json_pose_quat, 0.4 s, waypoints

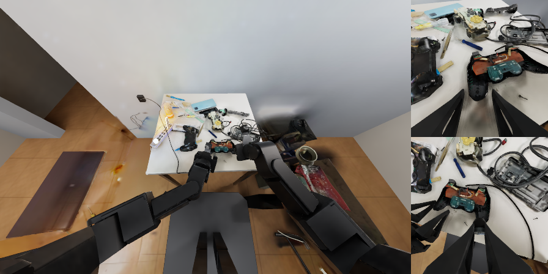R 436 -121 77, 38 24 -89, 24 -96 -16, 17. L 437 14 23, 73 -24 -64, -32 -95 -1, 51. Base. Camera 219 26 582, 50 1 -87, 1 -100 -1
{"right": {"position": [0.436, -0.121, 0.077], "rotation": [0.102, -0.968, -0.101, -0.207], "gripper": 0.017}, "left": {"position": [0.437, 0.014, 0.023], "rotation": [0.066, 0.894, -0.146, 0.419], "gripper": 0.051}, "base": [0.000, 0.000, 0.000]}

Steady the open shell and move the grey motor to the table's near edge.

{"right": {"position": [0.415, -0.100, 0.081], "rotation": [0.078, -0.981, -0.141, -0.104], "gripper": 0.012}, "left": {"position": [0.434, 0.017, 0.029], "rotation": [0.060, 0.902, -0.140, 0.404], "gripper": 0.053}, "base": [0.000, 0.000, -0.001]}
